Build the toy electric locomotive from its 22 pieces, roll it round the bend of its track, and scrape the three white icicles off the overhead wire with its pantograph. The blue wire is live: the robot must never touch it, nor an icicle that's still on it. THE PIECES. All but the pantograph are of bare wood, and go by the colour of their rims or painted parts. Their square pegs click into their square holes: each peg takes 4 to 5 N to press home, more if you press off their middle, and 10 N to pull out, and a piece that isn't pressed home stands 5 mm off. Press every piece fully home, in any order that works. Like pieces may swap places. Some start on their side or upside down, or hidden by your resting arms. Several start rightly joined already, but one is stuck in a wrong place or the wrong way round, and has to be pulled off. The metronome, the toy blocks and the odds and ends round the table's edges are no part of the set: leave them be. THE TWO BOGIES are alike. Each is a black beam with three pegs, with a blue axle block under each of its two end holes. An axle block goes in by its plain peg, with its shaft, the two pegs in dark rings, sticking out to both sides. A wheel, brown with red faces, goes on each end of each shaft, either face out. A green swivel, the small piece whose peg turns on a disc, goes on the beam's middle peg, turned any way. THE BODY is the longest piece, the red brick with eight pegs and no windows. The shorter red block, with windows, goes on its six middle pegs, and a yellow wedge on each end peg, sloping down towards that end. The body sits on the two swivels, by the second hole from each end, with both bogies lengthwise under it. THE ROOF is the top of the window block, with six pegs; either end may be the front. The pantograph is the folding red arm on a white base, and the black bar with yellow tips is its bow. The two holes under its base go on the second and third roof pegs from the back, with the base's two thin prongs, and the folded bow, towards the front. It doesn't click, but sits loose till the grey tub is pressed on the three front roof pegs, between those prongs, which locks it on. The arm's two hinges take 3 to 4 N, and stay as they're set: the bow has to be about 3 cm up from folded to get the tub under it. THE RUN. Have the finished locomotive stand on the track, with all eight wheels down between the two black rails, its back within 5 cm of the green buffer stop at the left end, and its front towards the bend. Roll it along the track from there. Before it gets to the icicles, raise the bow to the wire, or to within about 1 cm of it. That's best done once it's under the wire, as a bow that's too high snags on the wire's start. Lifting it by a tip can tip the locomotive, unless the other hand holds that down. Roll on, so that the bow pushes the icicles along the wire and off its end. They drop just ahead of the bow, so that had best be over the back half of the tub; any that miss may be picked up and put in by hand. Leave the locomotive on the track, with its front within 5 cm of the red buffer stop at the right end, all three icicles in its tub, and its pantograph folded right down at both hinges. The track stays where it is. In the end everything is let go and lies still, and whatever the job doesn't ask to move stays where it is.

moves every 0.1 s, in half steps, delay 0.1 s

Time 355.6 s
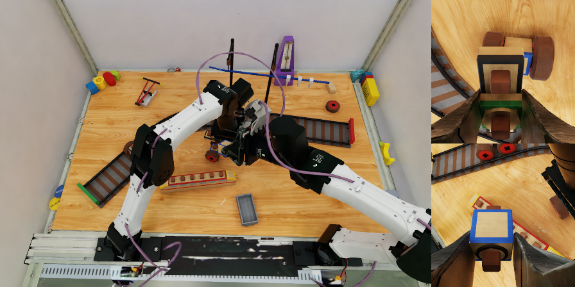C560 R501672351426542553567536565031 L500716377516599501466506406031

L523504476491510491490
L522506477493508492490
L520512478494508495490
L521512479494508495490
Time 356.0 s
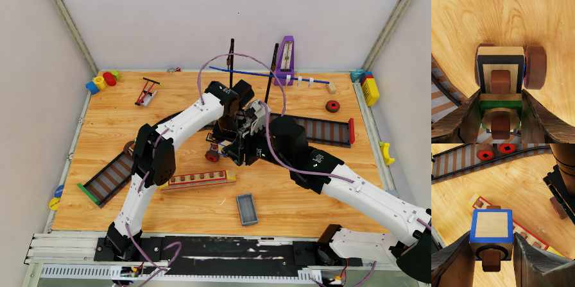C560 R501672351426542553567536565031 L501718376517599497464503407031

L524512483495508493490
L523508485496508494490
L520506486496506494490
L520502487496506494490
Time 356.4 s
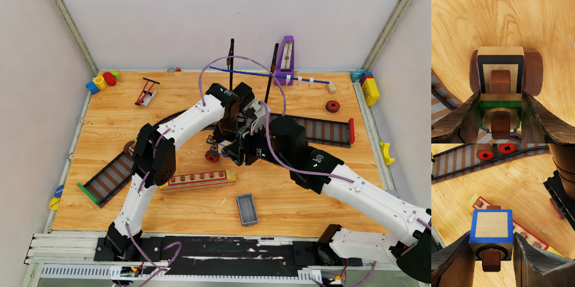C560 R501672351426542553567536565031 L501719375517598495463502407031

L520500487498506495490
L520498487498506495490
L518498486498506495490
L517498488498506495490
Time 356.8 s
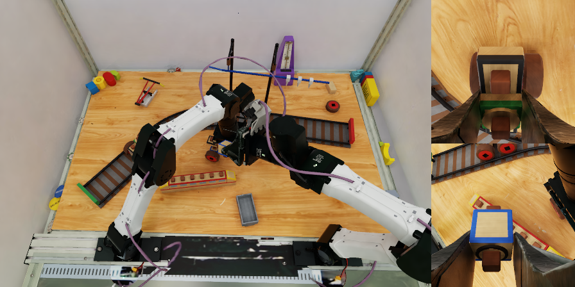C560 R501672351426542553567536565031 L502720375517598495463502407031

L517498488498506495490
L517496488498506495490
L517494488498506495490
L517494488498504495490
L517494488498504495490
L517494488498504495490
L517494488498504495490
L517494488498504495490
L514494489498504495490
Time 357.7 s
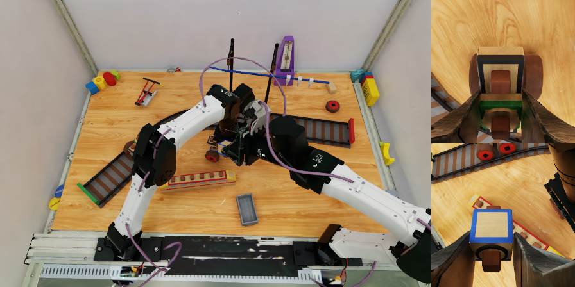C560 R501672351426542553567536565031 L502720374517598495463502407031

L512496493
L506496496
L503496499
L502496501
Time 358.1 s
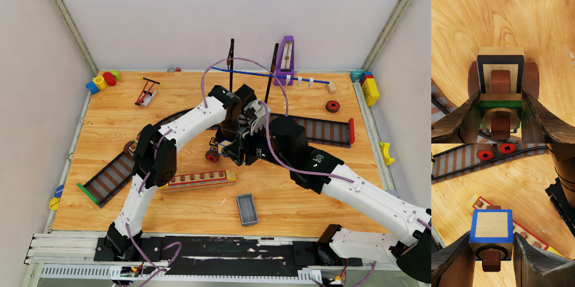C560 R501672351426542553567536565031 L504720373519598494461502408031

L500496500
L500496500
L500494500
L500494500
L500494500
L500494500
L500500500
L500504500497502501490
L500508500
L498510499
L498514499496500503490
L498518499496500505490
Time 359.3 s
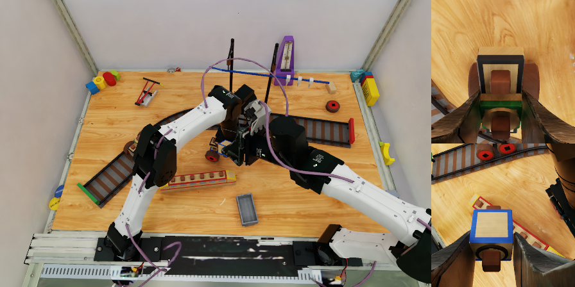C560 R501672351426542553567536565031 L504720373519598493461502408031

L496522498496500505490
L496524498495500506490
L496524498496500505490
L496526498495500506490
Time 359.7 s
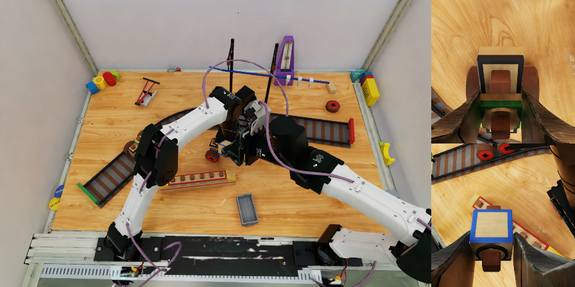C560 R501672351426542553567536565031 L504722373518598492461500408031

L496522498496500505490
L498516499
L497506501
L498504499
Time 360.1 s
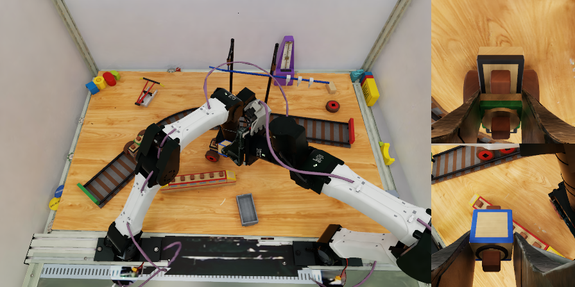C560 R501672351426542553567536565031 L504724373517598491461498408031

L497504501
hold
hold
hold
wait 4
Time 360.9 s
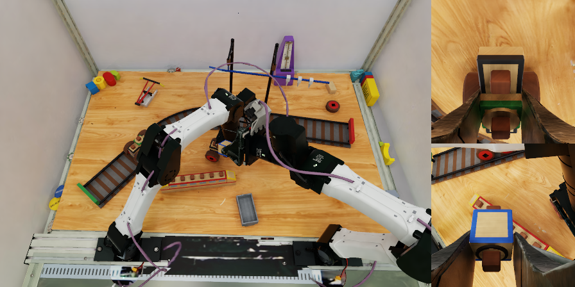C560 R501672351426542553567536565031 L504725373516598490461498408031

L499496502
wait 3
L500502500
L500506500
L499516497
L499524493497498501490
L497534487493498501490
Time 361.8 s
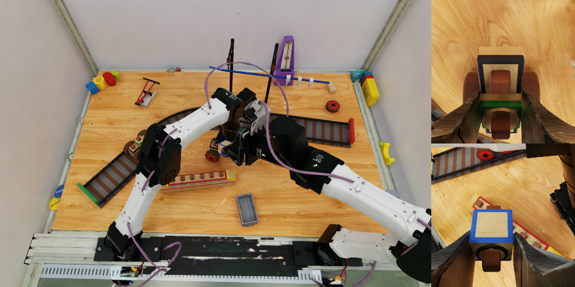C560 R501672351426542553567536565031 L504725373516598490461498408031

L498538486490498502490
L498536486490498502490
L497540483490500502490
L498546481487500503490
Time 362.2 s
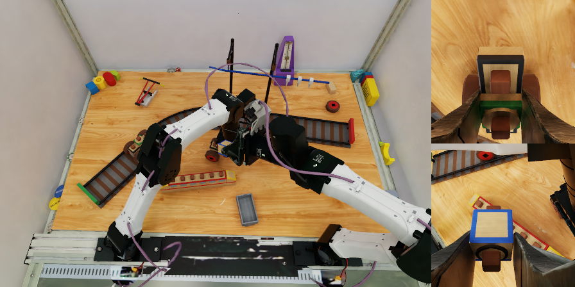C560 R501672351426542553567536565031 L504726373516598490461498408031

L499550479486500502490
L498550477485498504490
L498556477483498503490
L497562474482498505490
L497562474482500505490
L497562474482500505490
L497562474482498505490
L497562474482498505490
L497562474482498505490
L497560474482500505490
L497560474482500505490
L497560474482500505490
L497560474482498505490
L498546481487500503490
L499530488492500503490
L499516493495500502490
L500502500500500500490
L500486500
L500472500
L486454502499494497490
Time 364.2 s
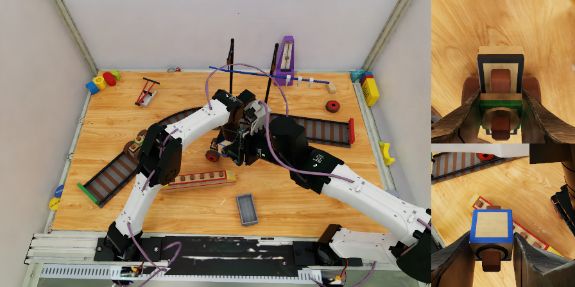C560 R501672351426542553567536565031 L504726373517598490460498408031

L467442499499486497490
R508492497 L439440497498474495490
R515484492500502500490 L421428501500466491490
R520482492 L418422504504462488490
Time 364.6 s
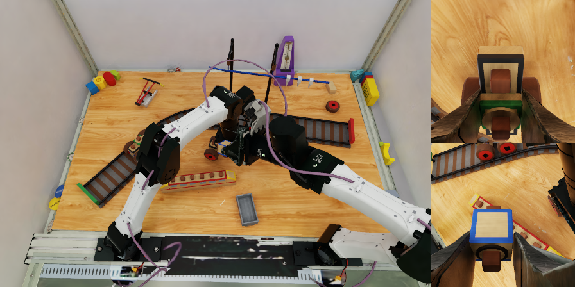C560 R501672351426542553567536565031 L501723373517598489464495407031

R529496496500504491490 L420418508508458484490
R538514505499508484490 L424428505506458483490
R539526512498510481490 L431442500504460487490
R547552523499514475490 L431444504505460485490
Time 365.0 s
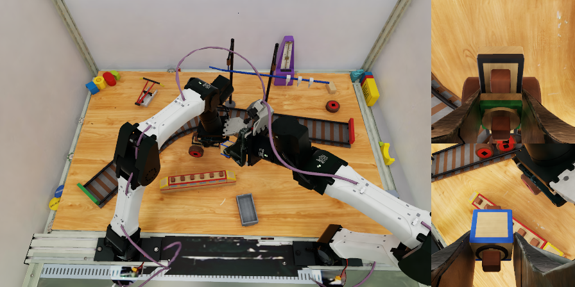C560 R503672351428543554568535564031 L488713374523597493481497402031

R550570529499516470490 L430446506505460485490
R549584531499516466490 L432446502505460485490
R551606532496516462490 L436446504507462486490
R551624532492514458490 L440448504507464486490
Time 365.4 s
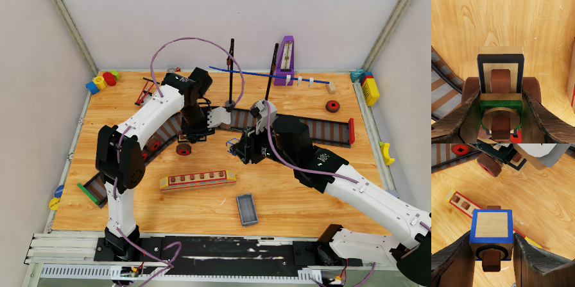C560 R508676355435548559575528560031 L478708375528596498499498400031

R555630534492514458490 L444452501507466486490
R544598524494512466490 L460462500505474489490
R545594522494510466490 L465468498505478489490
R543590526495510469490 L472470498504480491490
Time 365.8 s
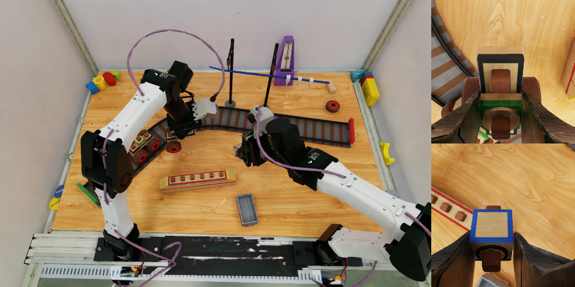C560 R513690359446559560581518555031 L469703376532595504513500401031

R548606530495512464490 L467470495503478490490
R542592523494510471490 L472472498504482491490
R540590522496508471490 L480476495504486493490
R540584524497508474490 L494482490503492495490
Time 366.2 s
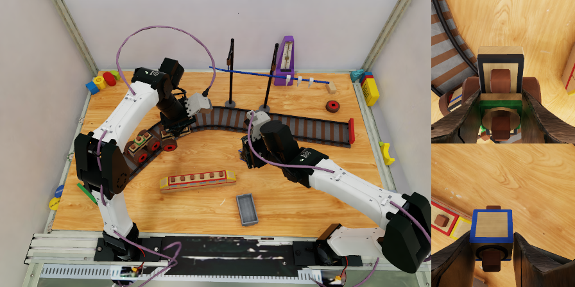C560 R517702363456567560585509552031 L466700377534594507519500402031

R542594527498508472490 L499486488503494495490
R538584519497508474490 L499486488502494496490
R531576513499506479490 L498488490502494496490
R526564511501504485490 L498486490502494496490
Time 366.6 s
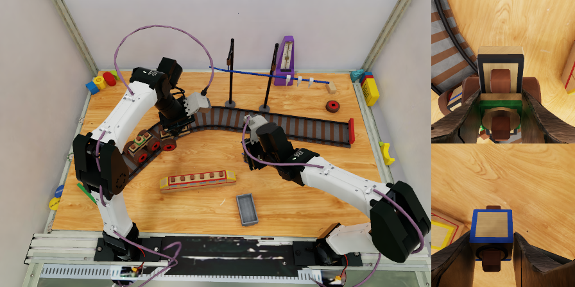C560 R520712366465572560587502549031 L465700377534594507520500402031

R523564511502504487490 L498486490502494496490
R525564508500504487490 L498486490502494496490
R522550504499504488490 L498486490504494497490
R521540503500504491490 L498486490504494497490
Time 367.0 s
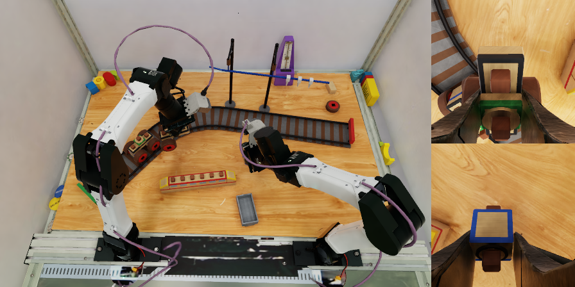C560 R521720367468573560587498549031 L465700377534594507520500402031

R519536503501504494490 L497486492504494497490
R521540499499504493490 L498488495504496497490
R521544497497502492490 L498490495
R520544496497502492490 L500492496
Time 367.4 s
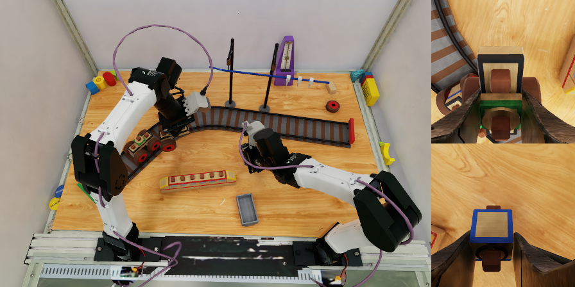C560 R521722368468573561587498549031 L465699376535594507521500402031

R520542496499502493490 L500492496
R518538495499502493490 L500492496
R518532495499502493490 L500492496
R518524495499502493490 L500492496
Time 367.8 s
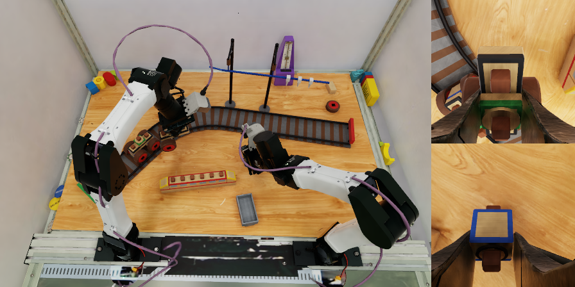C560 R522725368468573561587498548031 L465699376535594507522500402031

R519522494497502492490 L499492497
R521524493497502492490 L500492500
R521526493495502491490 L501496503
R521526493495502491490 L503500504
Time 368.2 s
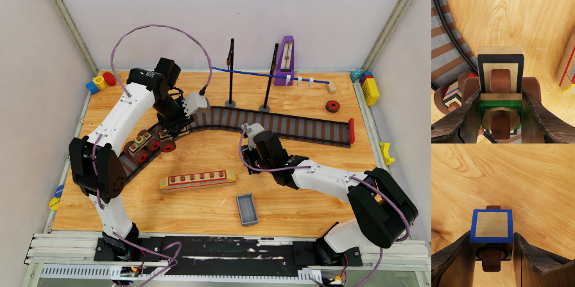C560 R521725369468572562587498548031 L465698375535593508523500403031

R521526493495502491490 L503502504
R520524492497502492490 L502500505
R520524492497502492490 L502500505
R520524492497502492490 L502500505
R516518495497502492490 L502500505
R515518496496502494490 L502500505
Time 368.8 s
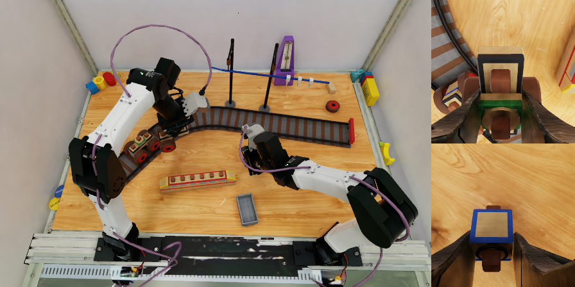C560 R522726368468573561587497548031 L465698375535593508523500403031

R515518496498502495490 L502500505
R515516496498502495490 L503500504
R513516495498502495490
R514516494498502495490
R514516494498502495490
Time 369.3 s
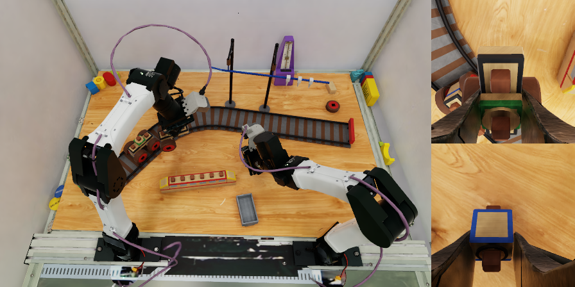C560 R522726368469573561588497548031 L465698376535593509523501403031

R514516494498502495490
R514514494498502495490
R513514495498502495490
R512512495
R511510496
R511510496
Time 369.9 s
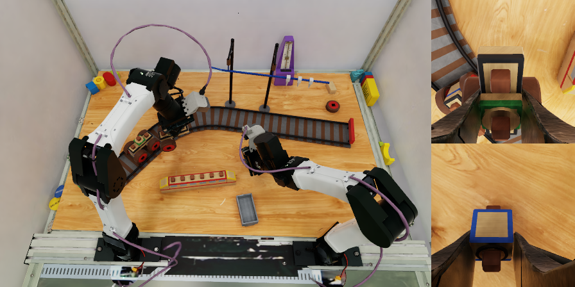C560 R523727368469573561588496548031 L465698376535593509523501403031

R509510495
R509510495
R510516498
R510522498498502495490
R510522498498502495490
R510526498496502494490
R509524500498502495490
R509522500
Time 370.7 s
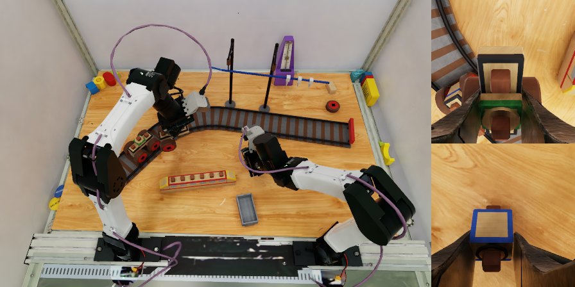C560 R523729368470574561588496548031 L465698376535593509523501403031

R509518500
R510512498
R508510497
R510510498
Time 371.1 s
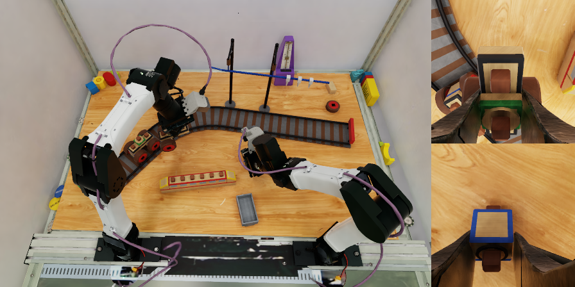C560 R523730368471574561588496548031 L465698376535593509523501403031

R510510498
R510510498
R508510497
R508510497
R508510497
R508510497
R508510497
R508508497
R508506497
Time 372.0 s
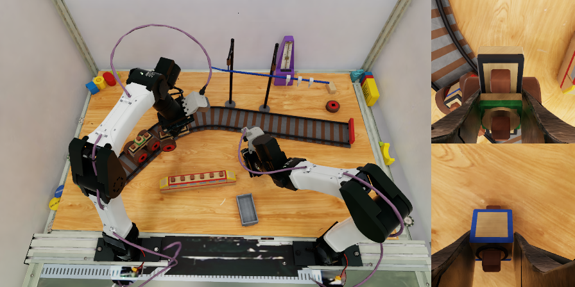C560 R523730368471574561588495547031 L465698376535593509523501403031

R505504498
R503502499
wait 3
R503504499
R502506501
R503506499
R502506501
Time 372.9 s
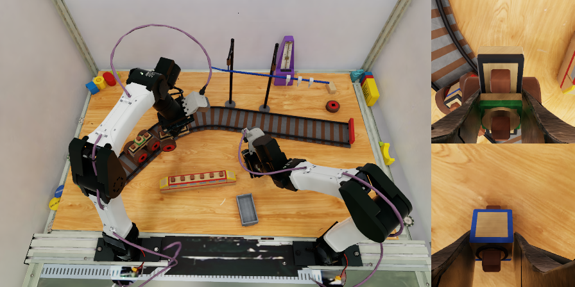C560 R524731368472574561588494547031 L465698376535593509523501403031

R503506499
R504506497
R504506497
R504504497
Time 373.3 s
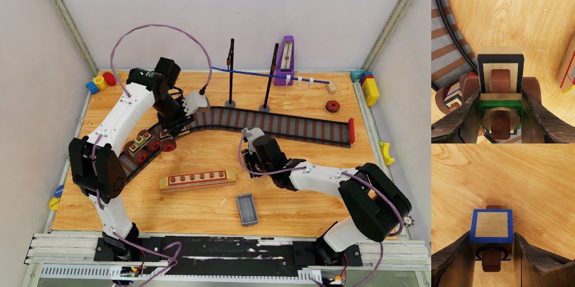C560 R524731368472574561588494547031 L465698376535593509523501403031

R504506497
R504506497
R504506497
R504506497
R504504497
R504504497
R504504497
R504504497
R504504497
R502506496
R502504496
R502504496
R502504496
R502504496
R502504496
R502504496
R502504496
R502504496
R502504496
R502504496498500499526
R502504496498500499526
R502504496498500499522
hold
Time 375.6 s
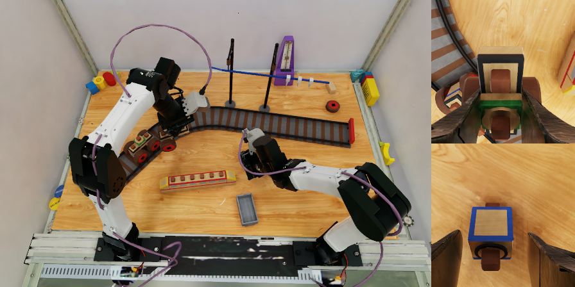C560 R524732368473575561588494547054 L465698376535593509523501403031

R497494501
R497494501
R497494501
R497494501
R497494501
R496494503
R497494501
R496494503
R496494503
R496494503
R496494503
R497494501
R496494503
R496494503
R496494503
R497494501
R497494501
R496494503
R496494503
R497494501
R496494503
R497494501
R497494501
R497494501
R496494503
R497494501
R496494503
R496494503
R496480503 L504490491507494490490
R496464503 L509480482515486483490
R491440509 L511468472525480472490
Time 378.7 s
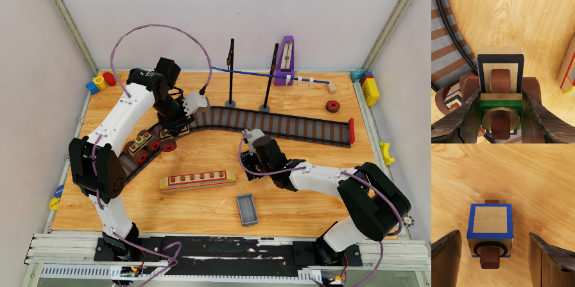C560 R525733367473576560588494547055 L465699375536593510524501403031

R480412522506498505500 L517448470533478465490
R465392539512498508500 L520438481536478462490
R459390542513496509500 L525444490532480462490
R459402538511496505500 L524458496526482466490
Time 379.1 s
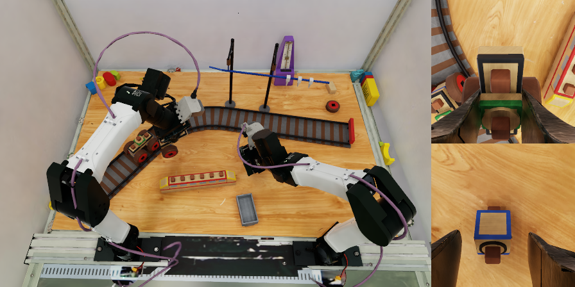C560 R523724370473575561588494547055 L466694369546585524534508406031

R461404534509496504500 L524468496523486467490
R461402534509496504500 L523468494523486467490
R459404533510494503500 L522460491526488466490
R469434523506496501500 L521462499522492473490
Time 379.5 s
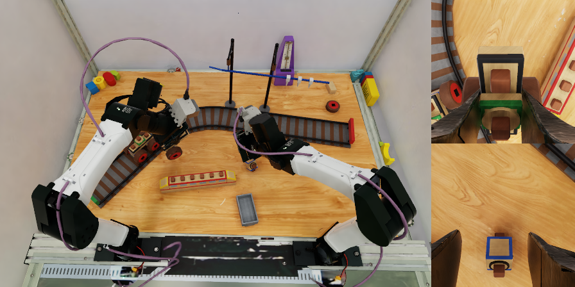C560 R518710376469570564588495547055 L468692365554576535543511410031

R471440517506496501500 L522458500522494473490
R472436515504496500500 L522462500520494472490
R465416521508494502500 L522466491520492468490
R468424520510496503500 L519466494520494474490
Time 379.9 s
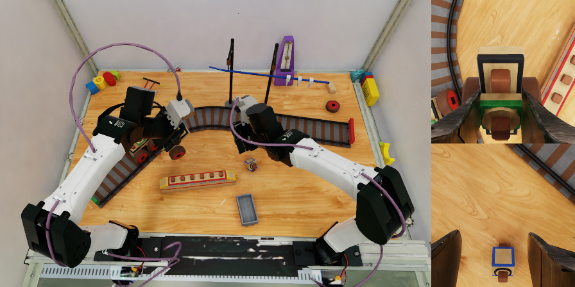C560 R515701379468569565588495548055 L469688363560567543548512413031

R471422515506494501500 L521458494521496470490
R476426508502494496500 L523454498522496469490
R471412508502492496500 L524460492523496467490
R480436490488490492500 L526450484526496461490
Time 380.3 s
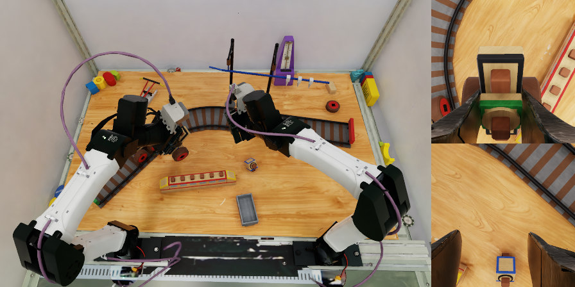C560 R511689382466566567587495549055 L470686360566557549553512416031

R494478468473486482500 L528438480529498454490
R510534447459486475500 L531430477532500449490
R522572433449486473500 L531428477533502447490
R518566442459488480500 L526438488527502458490
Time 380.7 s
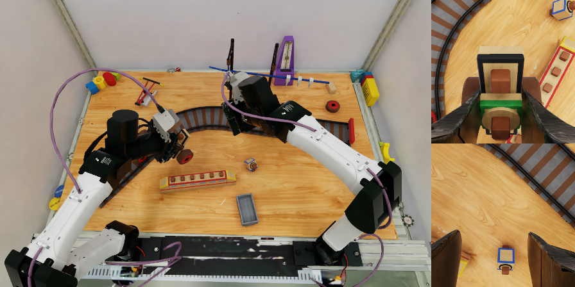C560 R510684380469574560585493552055 L472681355573540555557509418031

R519560443460490482500 L526438488527504460490
R518554444462490486500 L526436488527506460490
R514544453468492489500 L521446488522506464490
R521548448464494487500 L522440482526508461490
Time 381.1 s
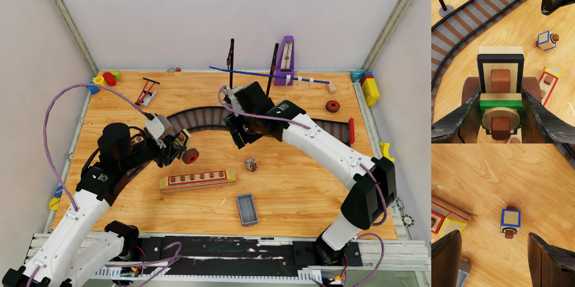C560 R514695372476587543582495556055 L475677352579522557558506418031

R526556442460494487500 L522432477527508458490
R523548449463496489500 L520442481525508463490
R529554441460496487500 L519434476527510460490
R535562433454498484500 L520426474530512457490
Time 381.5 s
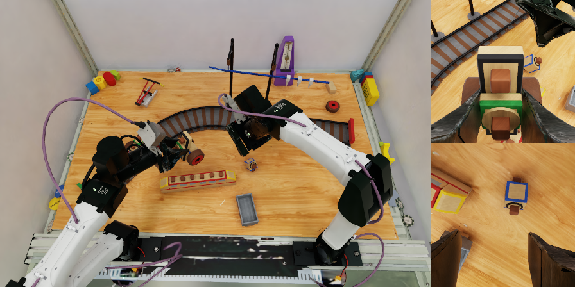C560 R518701366481593530581498558055 L477673348583505556555502417031

R530554439460498487500 L515438478527510464490
R534554434454500484500 L515436474527512464490
R534552432451500482500 L515426469528514460490
R535552437446504478500 L511436474526510466490
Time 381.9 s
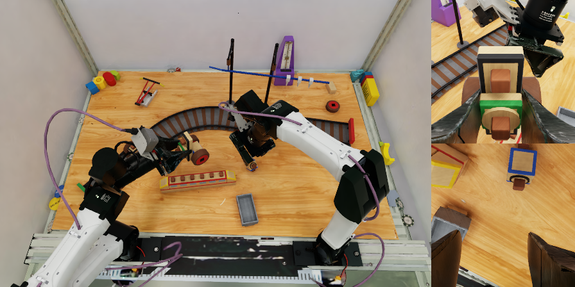C560 R522708359488598515581501558055 L479668345585488551551501414031

R534552445443506474500 L506450483520506477490
R517544488458508477500 L502456492517502484490
R497528530476510481500 L499466497512500488490
R482514556488510488500 L498476499509498491490
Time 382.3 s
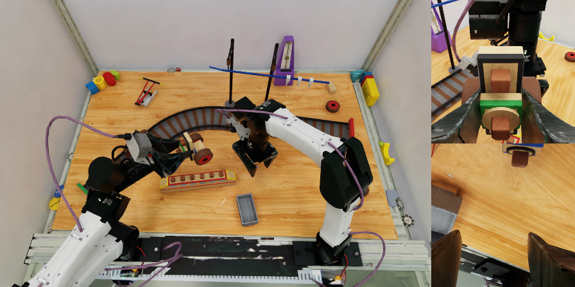C560 R527719355502600493583503556055 L480663341586477545547502412031

R482510558496508489500 L499482502508498493490
R490510551499508488500 L498484504507496495490
R499510538499508488500 L498486504507496495490
R501508530499508488500 L498486504507496495490
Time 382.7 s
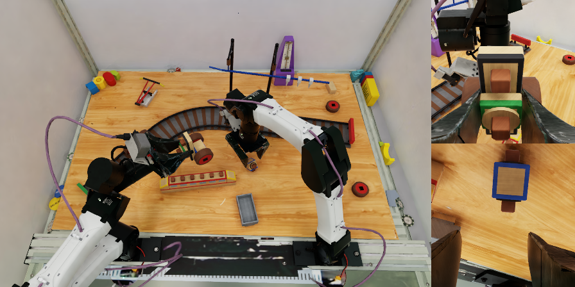C560 R523722365504600493584500554055 L480662341586475544546502411031

R502504523500508491500 L498486504507496495490
R502506514499506493500 L498486504507496495490
R505508509498506495500 L498486504507496495490
R504510506498506495500 L498486504507496495490
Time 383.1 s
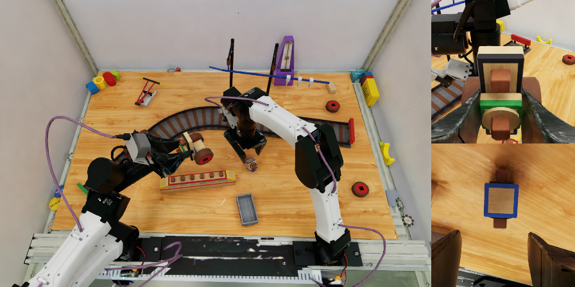C560 R522724369507600494584497554055 L480662341586475544546502411031

R503514508497506496500 L498486504507496495490
R502516510497506496500 L497488505506496496490
R500516509497506496500 L496492507504496497490
R500510509499506497500 L496496507
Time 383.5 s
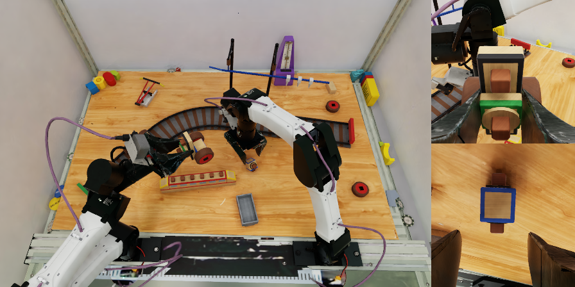C560 R523726369509599492585496553055 L481661340586473543546504411031

R498504508 L496500507
R496500509 L496502507
R496498507 L496502507
R496500507 L496502507
R496498507 L496502507
R496498507 L496502507
R496498507 L496502507
R496498507 L496502507
R496498507 L496502507
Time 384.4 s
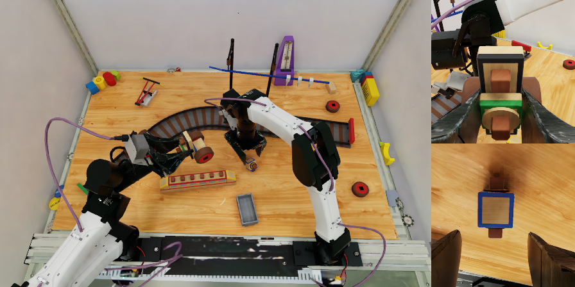C560 R523727369510599492585496553055 L480660341586472543546504411031

R496498507 L497502505
R496498507 L501502503
R499500506
R502500501
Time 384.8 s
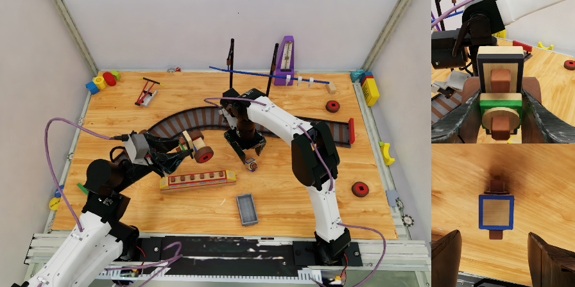C560 R522727370509599493585496552055 L480660341585472544547504412031

L498504504
L499502502
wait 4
R504516497
R502528496
R502538496
